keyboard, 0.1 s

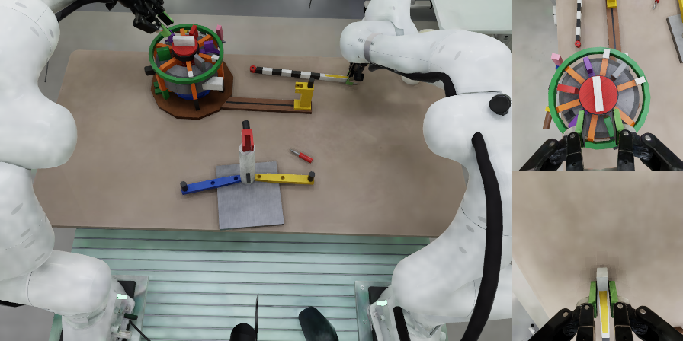R 306 1013 809, -10 100 2, -12 1 -99, 13. L -221 794 797, 53 85 -2, -6 1 -100, 38. Camera 1036, 1 90 44, 100 -1 0

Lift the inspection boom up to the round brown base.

R> a1 r15 s2 x13
